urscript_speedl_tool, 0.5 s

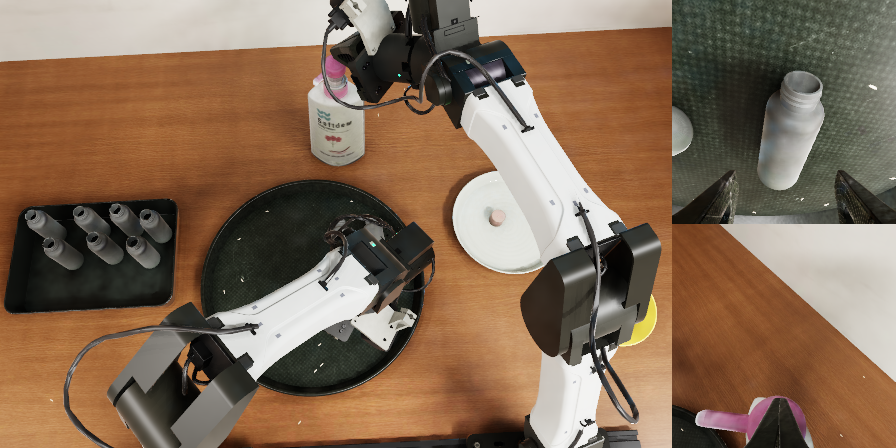R -9 614 493, -71 51 49, 57 0 82, 0. L -31 823 205, -29 95 15, -47 0 -88, 48. Camera 891, -2 93 37, 100 2 0

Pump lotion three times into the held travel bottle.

speedl(in_tool([0.000, 0.000, 0.000, 0.00, 0.00, 0.00]), a=5) # right
rq_move(254) # right
speedl(in_tool([0.000, 0.002, 0.000, -0.01, -0.01, 0.06]), a=5) # left
rq_move(120) # left
